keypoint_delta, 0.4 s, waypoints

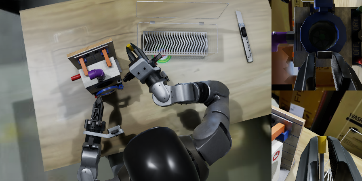R -16 735 250, -55 10 83, 77 -34 54, 11. L -109 825 107, 14 1 99, 0 100 -1, 18. Camera 931, 0 99 17, 100 0 0

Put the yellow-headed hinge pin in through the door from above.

R481537448509399497495415484 L500500500500482500500518500
